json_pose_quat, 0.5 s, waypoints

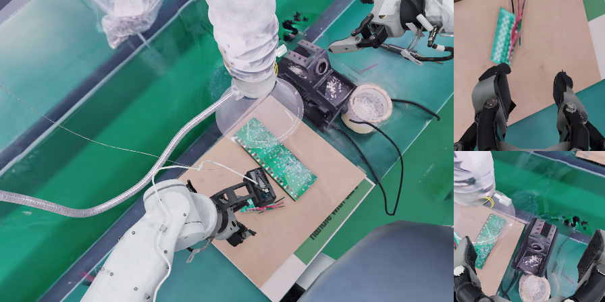R 357 -461 341, 76 28 -59, 36 -93 2, 120. L 263 -126 75, -32 -40 -86, -90 41 14, 47. Camera 212 -17 945, 20 -22 -95, -74 -67 0
{"right": {"position": [0.357, -0.461, 0.341], "rotation": [0.074, -0.876, -0.166, -0.446], "gripper": 0.120}, "left": {"position": [0.263, -0.126, 0.075], "rotation": [0.250, 0.539, -0.800, 0.079], "gripper": 0.047}}

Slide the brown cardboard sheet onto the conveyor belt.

{"left": {"position": [0.265, -0.010, 0.074], "rotation": [0.401, 0.743, -0.530, 0.078]}}
